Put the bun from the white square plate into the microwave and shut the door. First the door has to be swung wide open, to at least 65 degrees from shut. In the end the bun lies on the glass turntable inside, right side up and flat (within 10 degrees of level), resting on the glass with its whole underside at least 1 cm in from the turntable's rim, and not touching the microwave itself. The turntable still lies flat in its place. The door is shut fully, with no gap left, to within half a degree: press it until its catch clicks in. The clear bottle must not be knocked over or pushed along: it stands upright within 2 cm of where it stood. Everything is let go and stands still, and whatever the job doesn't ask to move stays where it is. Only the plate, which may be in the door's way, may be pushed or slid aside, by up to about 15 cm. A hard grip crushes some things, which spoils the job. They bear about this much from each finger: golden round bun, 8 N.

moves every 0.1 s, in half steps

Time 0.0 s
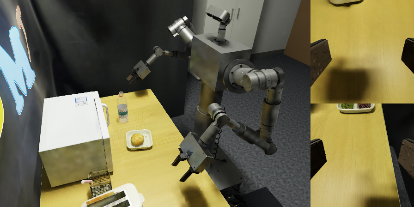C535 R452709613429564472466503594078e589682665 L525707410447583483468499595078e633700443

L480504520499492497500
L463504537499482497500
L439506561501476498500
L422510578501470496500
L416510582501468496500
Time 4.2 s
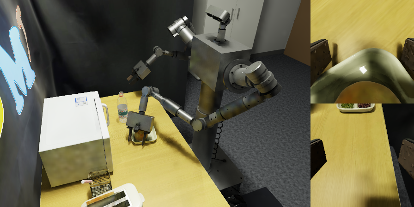C535 R452709613429564472466503594078e589682665 L473739488481587454407499536078e555684465

L510498529
Re500500500 L509500522e489490500
L511500528
Re500500500 L507498522e487488501
L512498532
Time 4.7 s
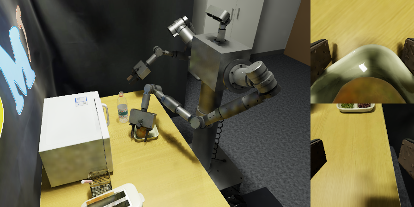C535 R452709613429564472466503594078e589682665 L476739495481587454407499536078e553682466

Re500500500 L509500522e487488501
L513500533
Re500500500 L507498522e486486503
L512500532
Re500500500 L508500524e487486506
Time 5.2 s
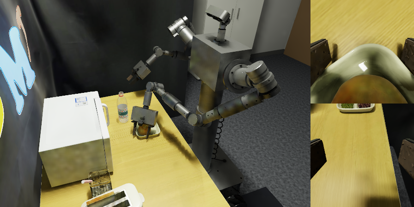C535 R452709613429564472466503594078e589682665 L479739502481587453407499536078e550679468

L509500527
Re500500500 L506498517e486486503
L509498522
L505498517
L502500507
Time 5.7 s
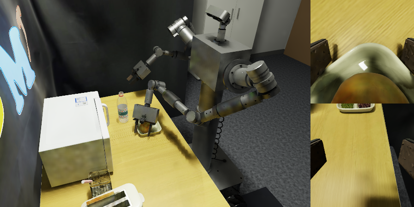C535 R452709613429564472466503594078e589682665 L480739507481586453407499536078e548677469

hold
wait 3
L493476489500504500500
L484452479498506499500
L468428484498522499500
L451410488499536502500
